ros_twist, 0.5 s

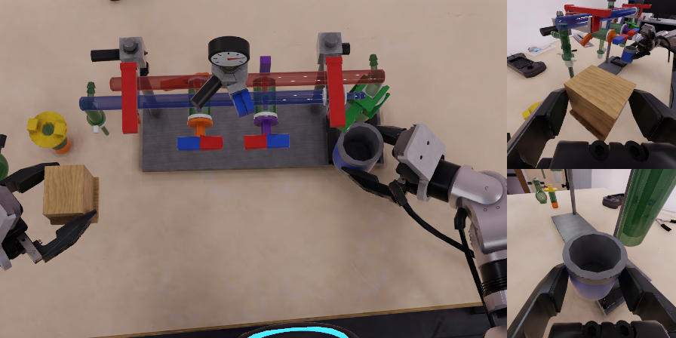R 349 -129 67, 49 81 -32, 86 -51 0, 58. L 289 227 169, 57 -77 -27, -80 -60 2, 71. Camera 82 29 927, 28 -2 -96, -6 -100 0

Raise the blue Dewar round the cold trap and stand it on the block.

right_twist: {linear: {x: 0.060, y: -0.003, z: 0.046}, angular: {x: -0.01, y: 0.01, z: 0.01}}
right_gripper: {position: 0.017}
left_twist: {linear: {x: 0.000, y: 0.000, z: 0.000}, angular: {x: 0.00, y: 0.00, z: 0.00}}
left_gripper: {position: 0.029}
